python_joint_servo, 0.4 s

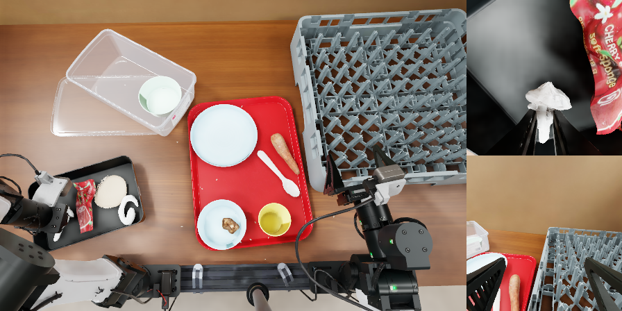R joints 0 0 2 -1 -10 -1, 240 -218 222, 98 18 1, 18 -98 2, 94. L joints 56 97 47 -39 -1 63, 145 463 21, -1 1 -100, -13 -99 -1, 19. Camera 65 29 789, 30 -1 -95, -2 -100 0
right.servo_j([0.003, 0.000, 0.033, -0.016, -0.176, -0.022])
right.gripper.move(0.094)
left.servo_j([0.974, 1.696, 0.814, -0.679, -0.025, 1.094])
left.gripper.move(0.019)

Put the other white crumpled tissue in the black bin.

left.servo_j([0.976, 1.683, 0.782, -0.650, -0.003, 1.101])
left.gripper.move(0.033)
